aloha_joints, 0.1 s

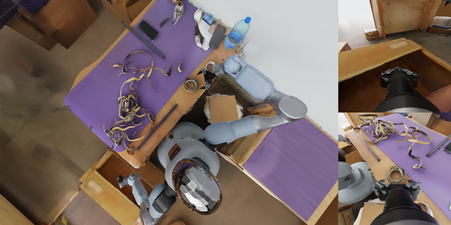R joints -7 -34 -42 109 53 -11 -59, 269 -466 715, 32 38 -87, 77 -64 0, 103. L joints 79 -47 -13 -69 -83 -22 -37, 257 667 284, 38 69 -62, 88 -48 1, 0. Camera 229 -94 1739, 5 -6 -100, -75 -66 0
[1.384, -0.815, -0.230, -1.208, -1.454, -0.376, -0.646, 0.00, -0.114, -0.588, -0.729, 1.907, 0.927, -0.189, -1.024, 1.00]

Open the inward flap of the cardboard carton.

[1.338, -0.835, -0.222, -1.106, -1.461, -0.361, -0.584, 0.00, -0.114, -0.588, -0.729, 1.907, 0.927, -0.189, -1.024, 1.00]
